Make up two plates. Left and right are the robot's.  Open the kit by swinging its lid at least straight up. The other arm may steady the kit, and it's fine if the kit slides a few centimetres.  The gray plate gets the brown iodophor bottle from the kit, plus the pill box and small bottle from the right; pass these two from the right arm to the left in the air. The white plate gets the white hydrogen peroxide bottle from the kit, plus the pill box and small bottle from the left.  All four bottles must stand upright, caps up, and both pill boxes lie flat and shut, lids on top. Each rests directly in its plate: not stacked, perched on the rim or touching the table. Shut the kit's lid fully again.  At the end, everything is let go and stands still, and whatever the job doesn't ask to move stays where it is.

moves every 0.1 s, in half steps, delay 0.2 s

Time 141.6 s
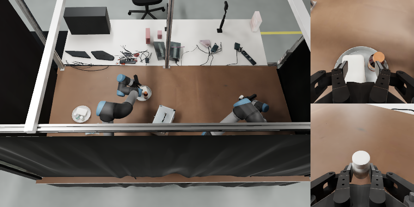C562 R720994530459561567585500552030 L469974547558580514524500403052

R489498507
R454492526500492500490
R401482554500482500490
R334470583500470500490
R261458606500458500490
R293464588500464500490
R239454593500456500490
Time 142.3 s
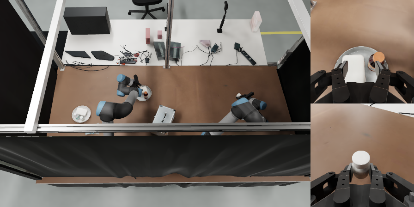C562 R707992537453561564581500559030 L469974547558580514524500403052

R300466565500468500490
R235454567498458499490
R293464546498468499490
R219452545500456500490
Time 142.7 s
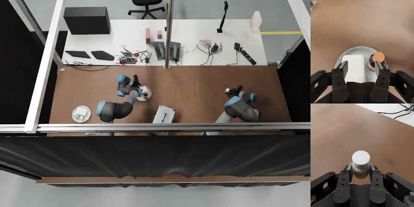C562 R679987547444561555570500571030 L469974547558580514524500403052

R277462530500466500490
R202450518500454500490
R267462509500464500490
R195448488500454500490
